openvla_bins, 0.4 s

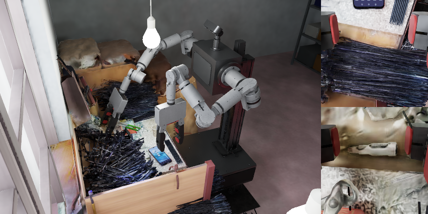R -394 144 2047, -43 83 35, -41 -53 74, 106. L 57 220 1664, 1 84 54, 88 -27 40, 106. Camera 1288, 0 -83 -56

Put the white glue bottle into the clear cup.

128 130 130 128 128 128 253 128 128 128 128 128 128 255
